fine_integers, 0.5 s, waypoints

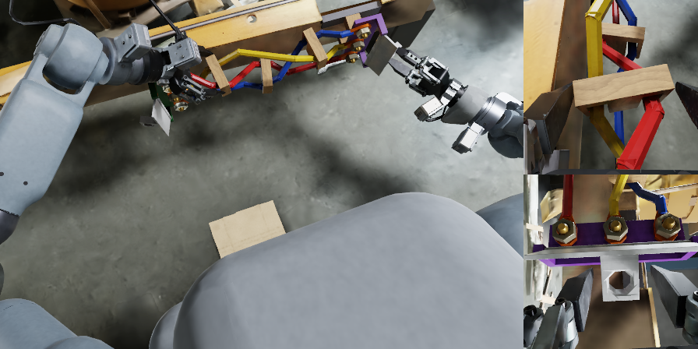R 394 -380 284, 83 55 1, -1 0 100, 51. L 467 -21 325, -6 -71 -70, -100 9 -1, 80. Camera 101 23 1206, 16 -6 -98, -35 -94 0
39427,-37964,28416,8598,16186,16228,5075,46682,-2068,32518,16668,-18241,7021,7992

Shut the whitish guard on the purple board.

38364,-34270,28190,10085,14747,14748,4984,45140,2579,36850,17377,-19289,8556,8011
